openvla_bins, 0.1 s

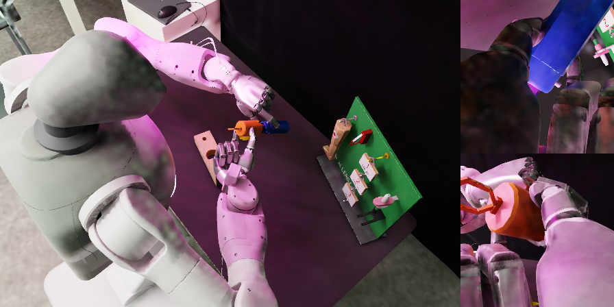R 40 -67 1060, 23 -97 -11, 64 24 -73, 42, tips -52 -70 201, -49 -125 200, -26 -78 97, -6 -81 91, 13 -87 80. L 122 -83 1134, 60 65 47, 64 -3 -77, 35, tips -51 76 194, -52 123 195, -28 80 95, -8 83 91, 11 89 81. Camera 1156, 0 -51 -86

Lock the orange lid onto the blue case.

129 128 129 128 128 128 0 128 128 128 128 128 128 128 128 128 128 128 128 128 128 128 128 128 128 128 128 128 0 128 128 128 128 128 128 128 128 128 128 128 128 128 128 128
